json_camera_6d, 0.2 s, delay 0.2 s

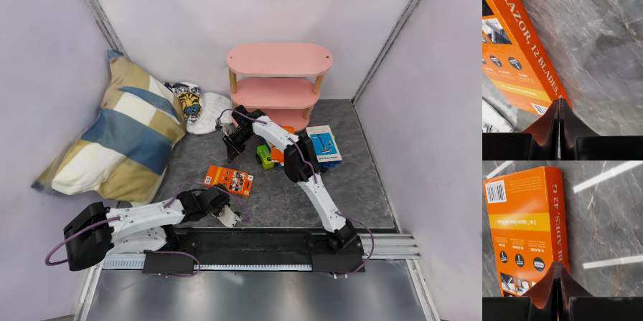R -53 -5 925, -67 59 46, 29 -36 89, 0. L -104 141 849, 28 4 96, -51 85 11, 0. Camera 855, -3 -50 -87
{"right": {"position": [-0.053, -0.005, 0.925], "rotation": [-0.686, -0.724, -0.073, 0.290, -0.363, 0.886], "gripper": 0.000}, "left": {"position": [-0.104, 0.141, 0.849], "rotation": [0.811, 0.524, -0.260, -0.513, 0.851, 0.115], "gripper": 0.000}}

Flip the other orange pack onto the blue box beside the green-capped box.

{"right": {"position": [-0.053, -0.005, 0.926], "rotation": [-0.685, -0.725, -0.072, 0.291, -0.363, 0.885], "gripper": 0.000}, "left": {"position": [-0.096, 0.126, 0.843], "rotation": [0.860, 0.452, -0.236, -0.398, 0.885, 0.243], "gripper": 0.000}}
